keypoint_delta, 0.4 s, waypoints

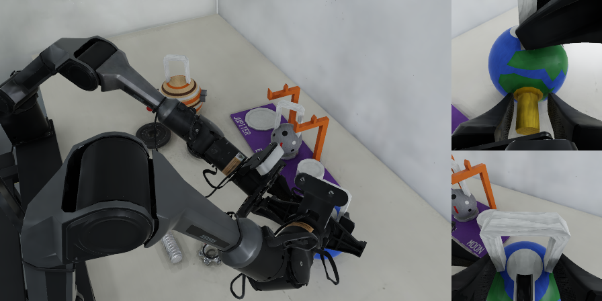R 172 549 396, 49 48 73, 82 1 -57, 62. L 115 611 437, 74 45 -50, -56 0 -83, 39. Camera 669, -1 71 71, 100 1 0

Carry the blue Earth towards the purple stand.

R503500496536499476469498521 L490494508497498495503498502
